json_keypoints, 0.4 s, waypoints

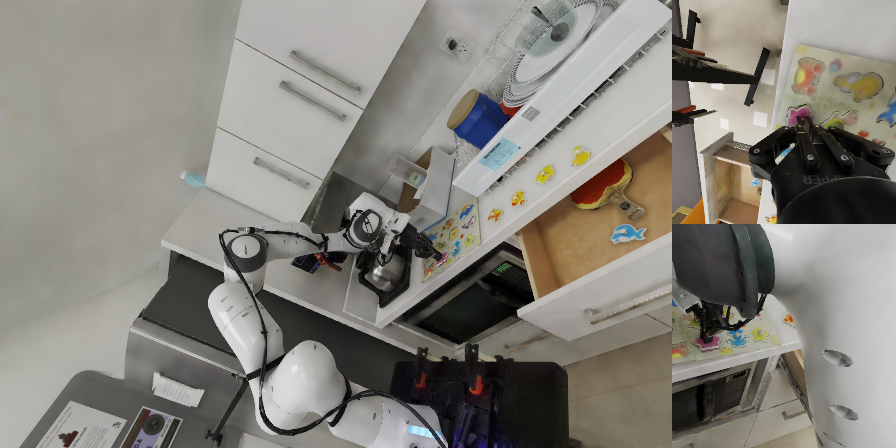R 540 109 24, -18 0 -98, 89 42 -16, 11. Camera -26 -774 567, 49 86 -16, 31 -34 -89
{"arm": {"points": [561.8, 109.4, 142.4, 526.6, 102.7, 26.8, 554.3, 115.6, 21.8]}}

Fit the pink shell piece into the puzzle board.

{"arm": {"points": [561.9, 109.6, 142.5, 519.6, 99.8, 28.3, 560.9, 119.1, 20.7]}}
